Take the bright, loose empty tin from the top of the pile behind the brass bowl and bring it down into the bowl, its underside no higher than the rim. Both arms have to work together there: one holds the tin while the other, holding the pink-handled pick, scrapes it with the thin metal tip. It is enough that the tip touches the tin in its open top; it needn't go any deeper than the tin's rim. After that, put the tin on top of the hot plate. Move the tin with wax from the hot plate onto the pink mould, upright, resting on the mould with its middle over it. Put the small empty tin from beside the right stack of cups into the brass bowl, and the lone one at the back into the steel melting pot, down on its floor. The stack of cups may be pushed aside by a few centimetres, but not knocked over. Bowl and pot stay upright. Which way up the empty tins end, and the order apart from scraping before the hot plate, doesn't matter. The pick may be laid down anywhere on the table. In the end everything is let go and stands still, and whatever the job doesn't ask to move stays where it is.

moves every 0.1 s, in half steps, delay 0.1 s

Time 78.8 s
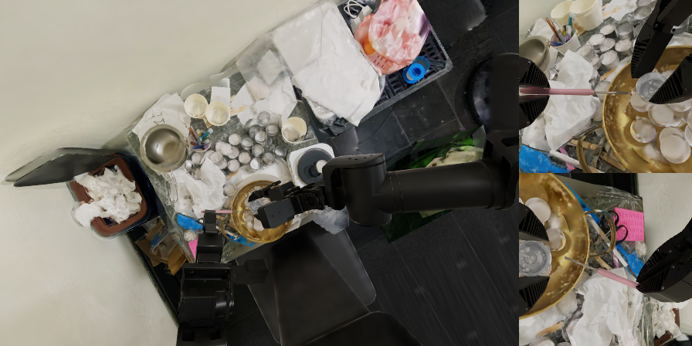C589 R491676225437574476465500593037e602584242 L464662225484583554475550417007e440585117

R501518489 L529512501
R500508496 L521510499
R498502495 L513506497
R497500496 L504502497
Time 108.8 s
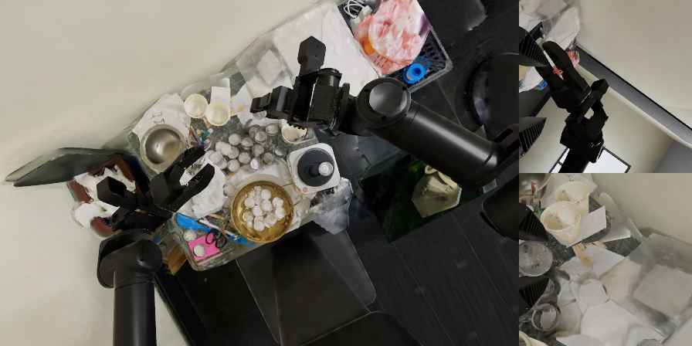C589 R495661290445583510581555482037e595588238 L469636260576487563546443432055e447596153

R462438456473504553490e516514468
R461440453472502551490e505518469
R459442452469504552490
R459444452469504552490
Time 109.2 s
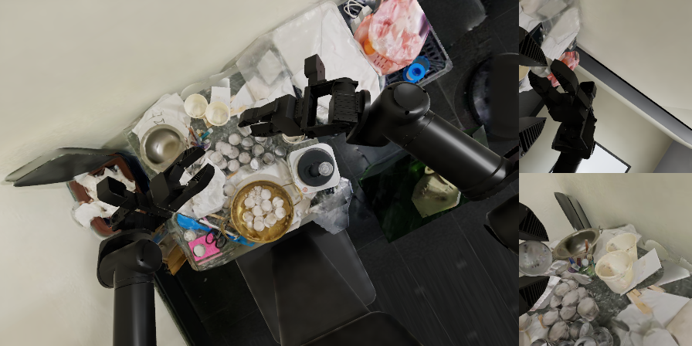C589 R486649277417556494554577466037e598591233 L469636260576487563547443432055e447596153

R463458454474502547490
R465466458476502542490
R475480474485502526490
R483488485490500515490
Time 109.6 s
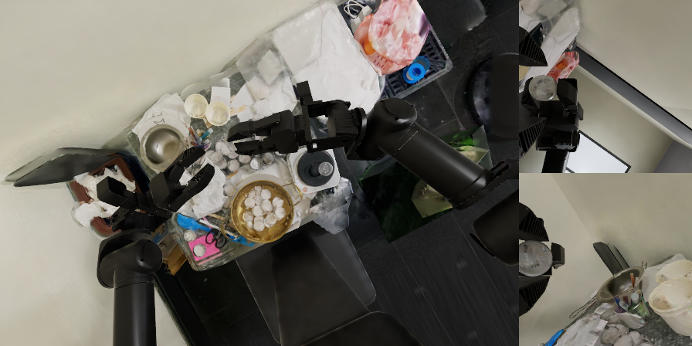C589 R479640266404525487528582450037e595593230 L469636260576487563547443432055e447596153

R489490499496502507490
R493494505
R495494506
R496496507
